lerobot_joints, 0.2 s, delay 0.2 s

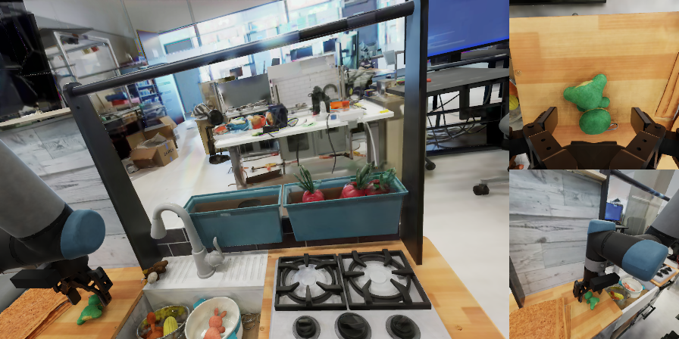R joints -170 16 56 -162 -88 190, 593 246 188, -1 3 -100, 0 100 3, 85. Camera 246 -323 625, 90 23 -38, 17 -96 -21
{"j1.pos": -170.1, "j2.pos": 16.4, "j3.pos": 56.2, "j4.pos": -162.3, "j5.pos": -88.3, "j6.pos": 190.1, "grip.pos": 100}

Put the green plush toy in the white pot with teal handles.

{"j1.pos": -170.2, "j2.pos": 17.4, "j3.pos": 54.8, "j4.pos": -161.9, "j5.pos": -88.3, "j6.pos": 190.0, "grip.pos": 51}
